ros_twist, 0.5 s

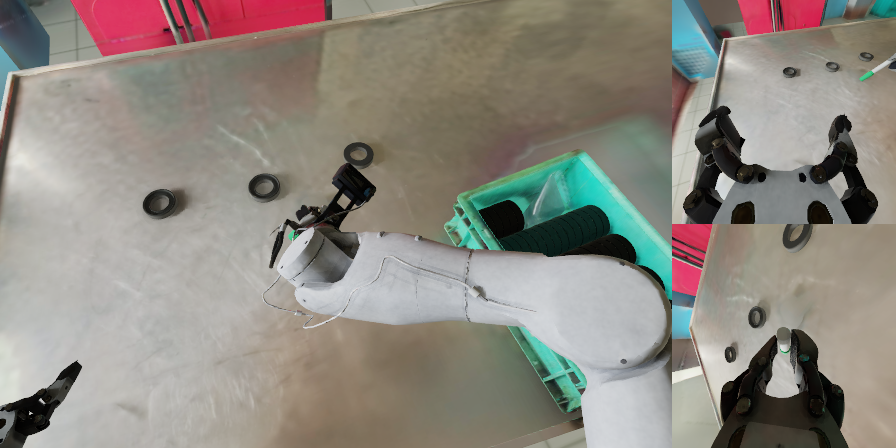R 626 -105 123, 74 -17 -65, -60 -60 -53, 17. L 456 349 214, 94 -25 -24, -26 -97 -1, 120. Camera 230 -25 791, 48 -14 -87, -28 -96 0

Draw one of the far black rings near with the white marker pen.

right_twist: {linear: {x: 0.105, y: -0.088, z: 0.016}, angular: {x: -0.45, y: -0.19, z: 0.34}}
right_gripper: {position: 0.000}
left_twist: {linear: {x: 0.000, y: 0.000, z: 0.000}, angular: {x: 0.00, y: 0.00, z: 0.00}}
left_gripper: {position: 0.120}
